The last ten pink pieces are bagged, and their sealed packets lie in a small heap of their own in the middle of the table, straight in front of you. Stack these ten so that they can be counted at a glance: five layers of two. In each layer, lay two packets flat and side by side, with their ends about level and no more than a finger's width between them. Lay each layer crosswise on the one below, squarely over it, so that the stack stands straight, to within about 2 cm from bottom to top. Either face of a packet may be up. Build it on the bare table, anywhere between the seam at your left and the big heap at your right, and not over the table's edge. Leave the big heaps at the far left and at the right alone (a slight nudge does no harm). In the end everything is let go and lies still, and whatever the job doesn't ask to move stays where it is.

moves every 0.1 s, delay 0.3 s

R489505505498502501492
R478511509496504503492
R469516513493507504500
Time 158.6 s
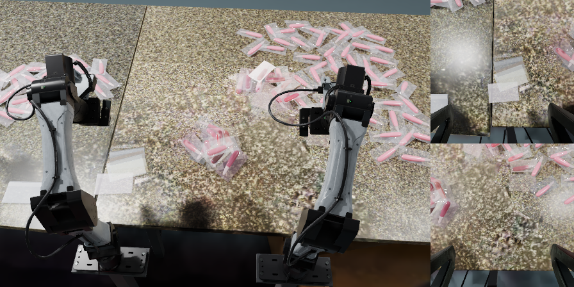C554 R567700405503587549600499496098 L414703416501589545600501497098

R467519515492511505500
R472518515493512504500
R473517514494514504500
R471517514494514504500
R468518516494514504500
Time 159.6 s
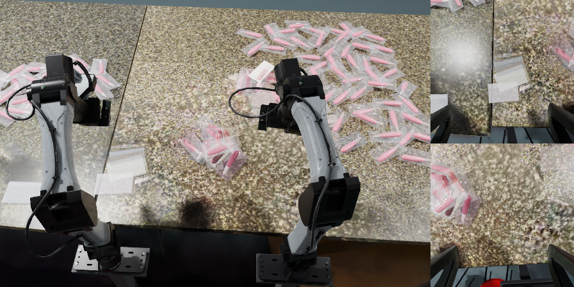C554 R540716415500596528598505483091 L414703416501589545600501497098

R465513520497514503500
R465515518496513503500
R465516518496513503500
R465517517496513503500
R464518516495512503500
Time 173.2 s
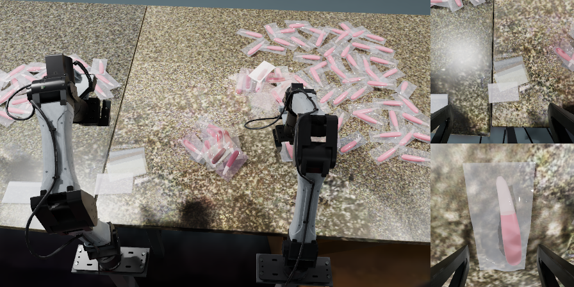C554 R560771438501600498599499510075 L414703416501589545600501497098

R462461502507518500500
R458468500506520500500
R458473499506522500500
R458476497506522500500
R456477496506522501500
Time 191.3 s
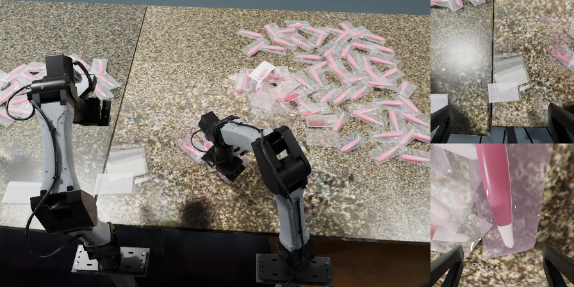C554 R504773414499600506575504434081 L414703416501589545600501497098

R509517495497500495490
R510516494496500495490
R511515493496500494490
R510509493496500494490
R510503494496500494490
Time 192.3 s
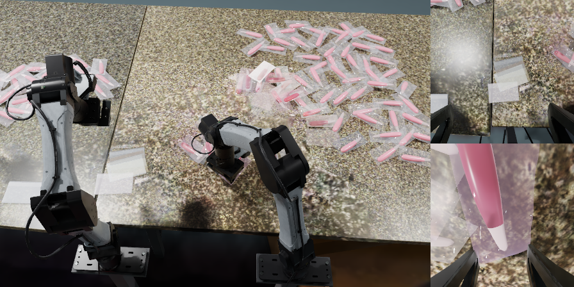C554 R507774411505600500575496435048 L414703416501589545600501497098

R499462517509500505500
R499478510506499504500
R499484507504499503500
R499484507504499503500
R499484507504500503500
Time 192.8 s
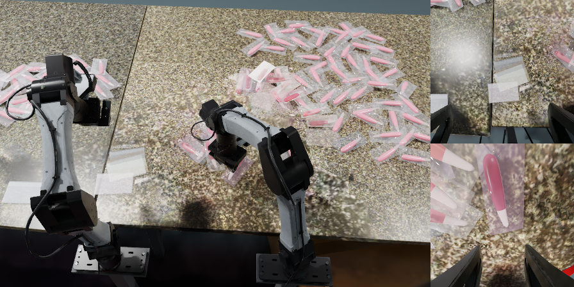C554 R508761413506600500575495434045 L414703416501589545600501497098

R499485507504500503500
R499488505503500502500
R499493502
hold
hold
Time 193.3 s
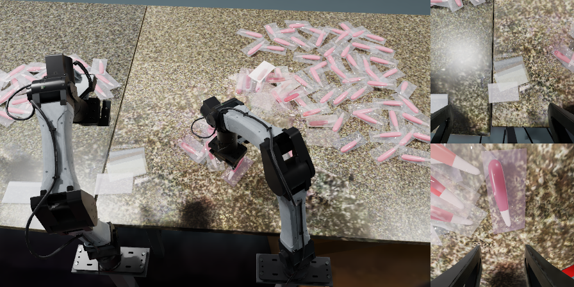C554 R508758414504600502575498434045 L414703416501589545600501497098

hold
R507510499500499501536
R514520498499497501536
R517532495497496501517
R515540492495495500500
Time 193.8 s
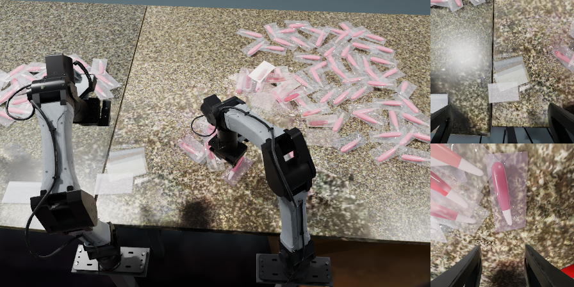C554 R508757415504600504576500435054 L414703416501589545600501497098

R508538490495495500500
R504536490494496500500
R502534490494497500500
R502535490494498500500
R503535488493499499500
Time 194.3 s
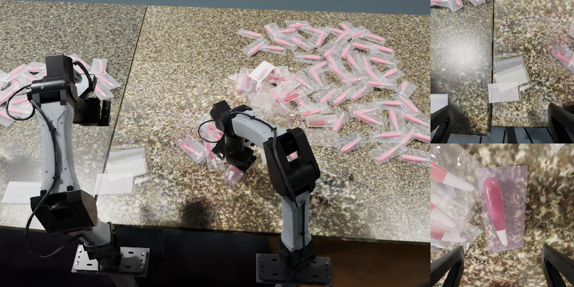C554 R513765416502600506578502437080 L414703416501589545600501497098

R503532488493500499500
R503529489493500499500
R502528489493500499500
R502527489493500499500
R502525489493500499500
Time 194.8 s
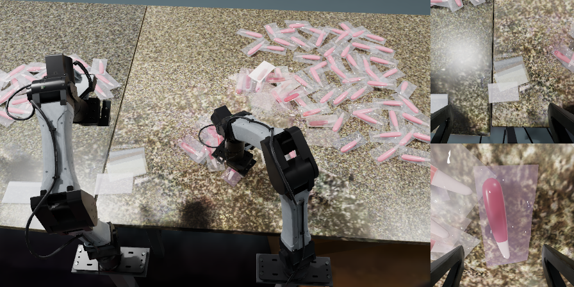C554 R512771417501600507579504439080 L414703416501589545600501497098

R502523489493500499500
R502521489494500499500
R502521490494500499495
R502520489494500499495
R503520489494500499490
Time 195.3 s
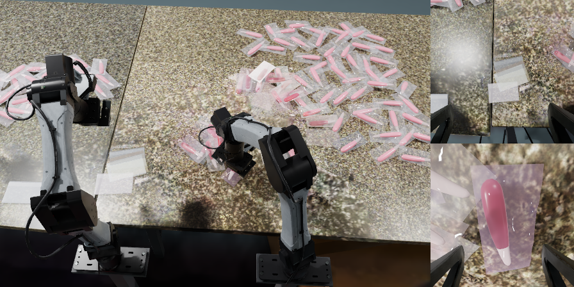C554 R512773417501600506579503439080 L414703416501589545600501497098

R502516490494500499490
R501509494497500500490
R502508494497500499490
R502502495497500499490
R502496496497500498490
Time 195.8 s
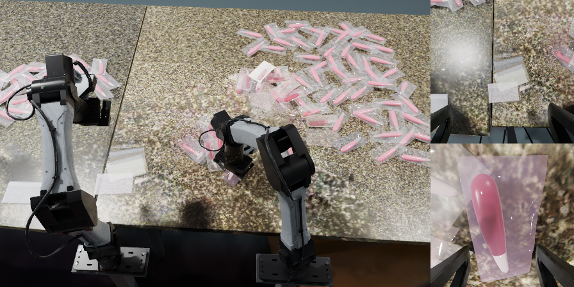C554 R512776416501600504579502439066 L414703416501589545600501497098

R502479498498500499490
R501462501500500500490
R500443513504500502490
R501430520508500503495
R499442521510500505495
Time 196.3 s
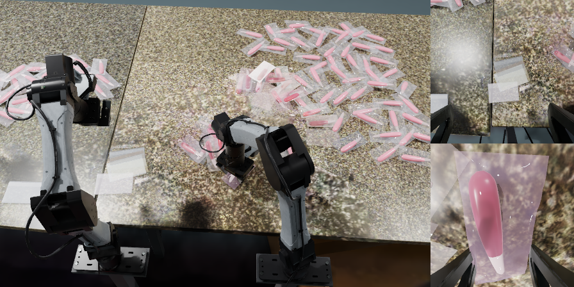C554 R514776412504600496579495439055 L414703416501589545600501497098

R496459518511500505495
R496475511508499503505
R497479508506499502500
R497479508506499502500
R496479508506500502500
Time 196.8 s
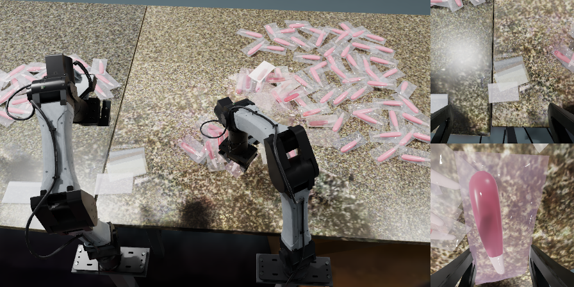C554 R516763414504600496579495438054 L414703416501589545600501497098

R497482508506500502500
R498486505505500502500
R499493502
hold
hold
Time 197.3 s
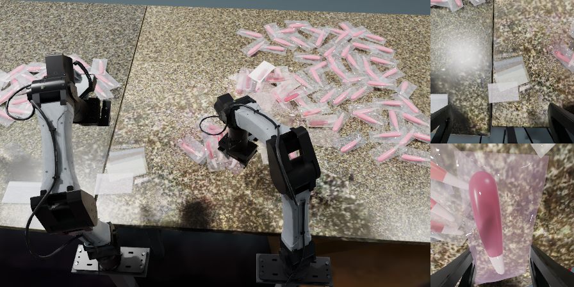C554 R515759416502600500579499439054 L414703416501589545600501497098

hold
R511501506499507499500
R521501511499515499500
R530502515498521499500
R532504515497524499500
R532507515496525499500
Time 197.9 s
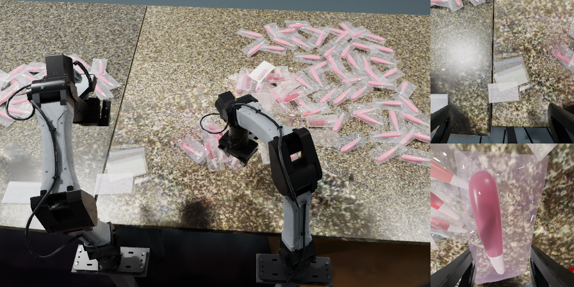C554 R516757417501600502578501437054 L414703416501589545600501497098

R531510515495525499500
R531513514494526499500
R530513514494526500500
R530514514494526500500
R529516513494526501500
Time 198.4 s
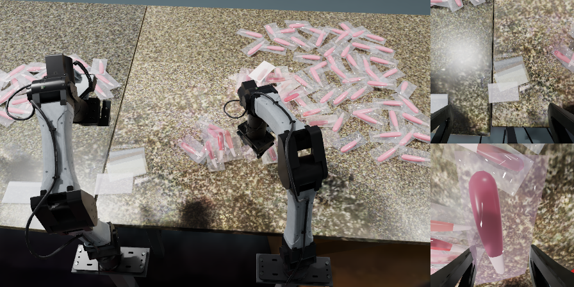C554 R529754424501600502555501417054 L414703416501589545600501497098

R527522512494524501500
R523525510495522502500
R515524506495517502500
R507526503496511502500
R502527503497506502500
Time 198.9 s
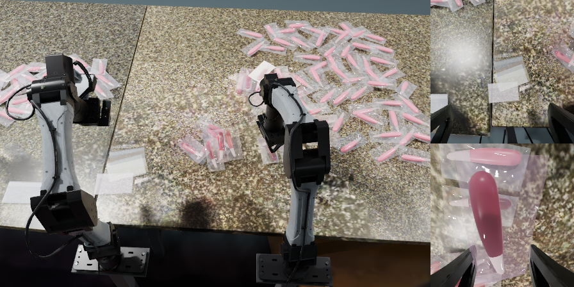C554 R543756430502600498527498404054 L414703416501589545600501497098

R500529499496503502500
R501530494494503502500
R501531491492502501500
R500530490492502501500
R500530490493502501500
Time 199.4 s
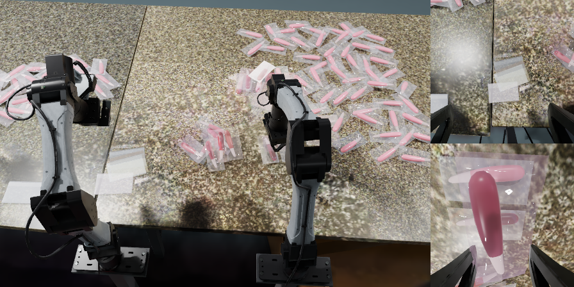C554 R546760434501600501517500401054 L414703416501589545600501497098

R500528490493502501500
R500527489493502501500
R500528490493502501500
R500526490493502501500
R500524489493502501500
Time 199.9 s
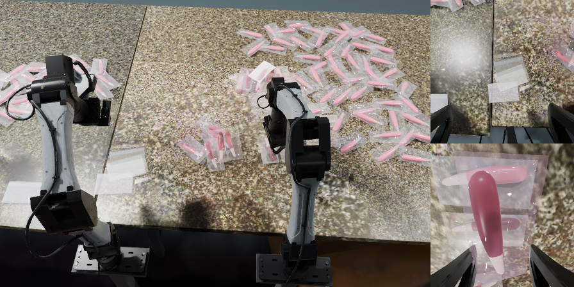C554 R546763434501600500517500401054 L414703416501589545600501497098

R500523489493502501500
R500522489494502501500
R500521490494502501500
R500520490493502501500
R500516492495502501500
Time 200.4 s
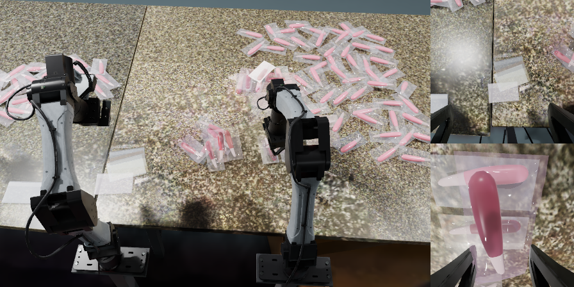C554 R546765434501600500517500401054 L414703416501589545600501497098

R499510494497501501500
R499504497
hold
hold
hold
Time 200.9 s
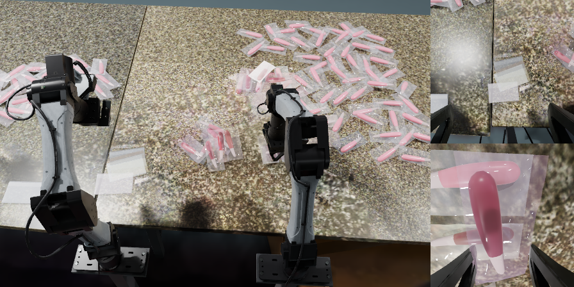C554 R546770431500600494515494401054 L414703416501589545600501497098

R500500500500500500516
R500500500500500500516
R500500500500500500510
hold
hold
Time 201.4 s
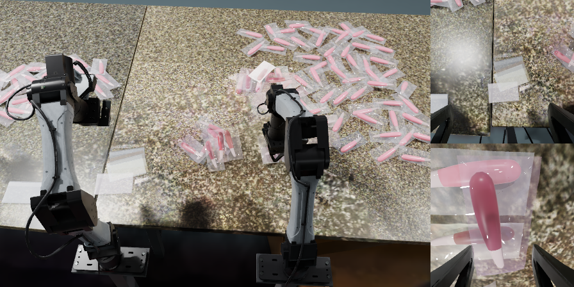C554 R546770432500600494515494401065 L414703416501589545600501497098

hold
R500495502
R500490503
R500478506
R500466510
R495454514504494501520
R490449514506489502520
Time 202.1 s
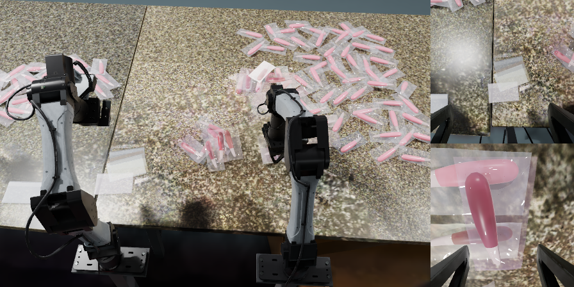C554 R546769431500600493515493401070 L414703416501589545600501497098

R476458515508482503510
R465468515508478503500
R464476511507480502500
R461483511506479502500
R460489511506479501500
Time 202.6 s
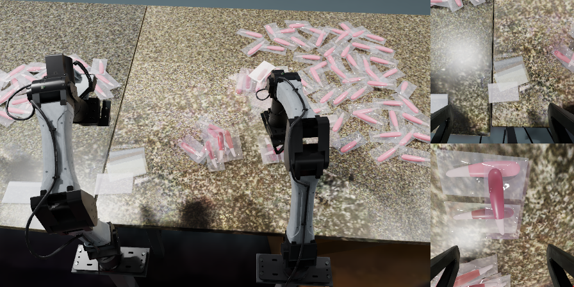C554 R542755434499600496525496403090 L414703416501589545600501497098

R463491510505480501500
R460492510505479501500
R458492512506479501500
R463493510506481501500
R461493509506480501500
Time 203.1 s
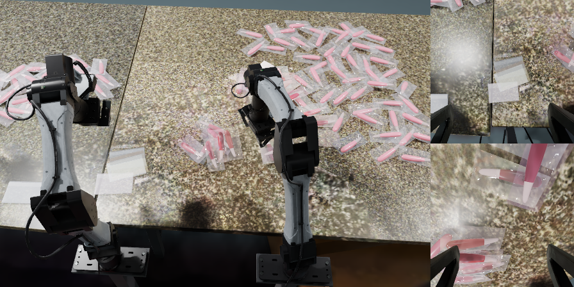C554 R529752437498600500546501411090 L414703416501589545600501497098

R460492511506479501500
R463492512506481501500
R465493509506482500500
R470492508505484500500
R473491507505485500500
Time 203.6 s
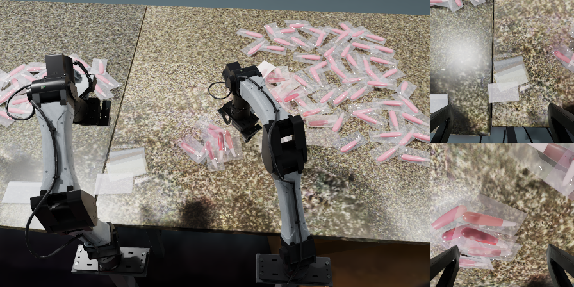C554 R514752441496600504564506424090 L414703416501589545600501497098

R477492506505487499500
R483493504504489499500
R486493504504491499500
R488493504504492499500
R487492504504492499500
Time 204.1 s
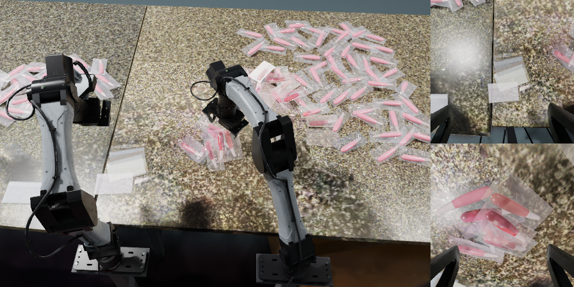C554 R504752444494599508576510435090 L414703416501589545600501497098

R486492503503492499500
R486493503503492498500
R487493503504492498500
R490493503505471496500
R494493502506449494500
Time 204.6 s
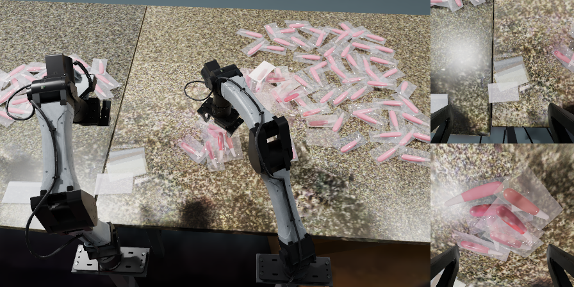C554 R500752445493599509579511440090 L414703416501589545600501497098

R496492503508432492500
R497493502508423490500
R497493501506442492500
R497493501505463494500
R497493501504480497500
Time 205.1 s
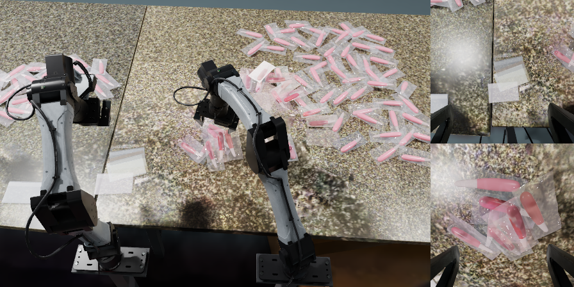C554 R498752445493599509598509481090 L414703416501589545600501497098

R497493501503489498500
R497493501503493498500
R496493501503495498500
R496493501503496499500
R497495501
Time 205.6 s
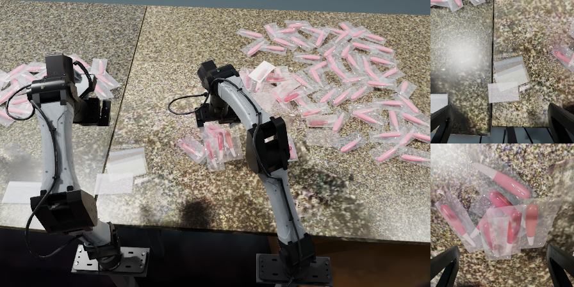C554 R499752445493599509598505518090 L414703416501589545600501497098

R500497501
R500497501
R500497501
R500497501
R500498500
